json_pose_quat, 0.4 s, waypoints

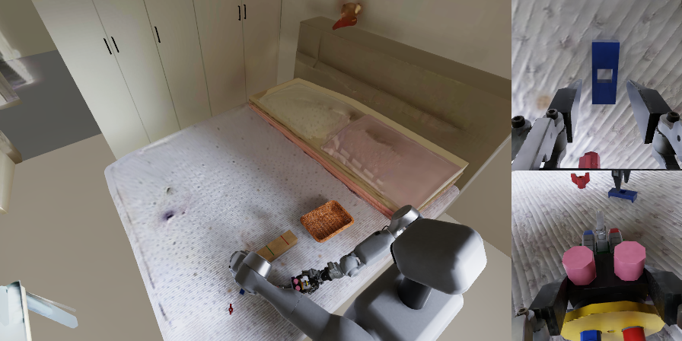R 340 50 78, 37 78 -50, 90 -43 1, 64. L 510 264 38, -1 0 -100, -87 -50 0, 40. Camera 41 520 1495, 56 -40 -73, -58 -81 0
{"right": {"position": [0.340, 0.050, 0.078], "rotation": [0.264, -0.730, -0.466, -0.424], "gripper": 0.064}, "left": {"position": [0.510, 0.264, 0.038], "rotation": [0.001, 0.866, -0.500, -0.003], "gripper": 0.040}}

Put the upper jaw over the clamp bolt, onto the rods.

{"right": {"gripper": 0.044}, "left": {"position": [0.510, 0.262, 0.017], "rotation": [0.001, 0.866, -0.500, -0.001]}}
